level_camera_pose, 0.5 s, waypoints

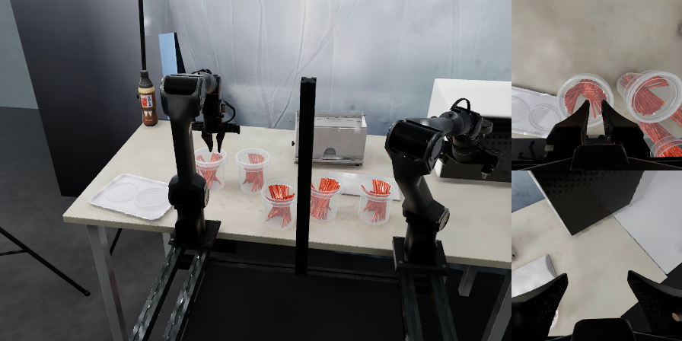R 574 644 1089, 38 81 44, 76 0 -65, 100. L -129 694 1292, 2 100 9, 99 0 -14, 20. Camera 836, 0 52 86, 100 0 0
R643661522538581544576500435100 L468673573502600509599500486020

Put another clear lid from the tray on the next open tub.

R644661522538581544576500435100 L428672557497600508589499546020
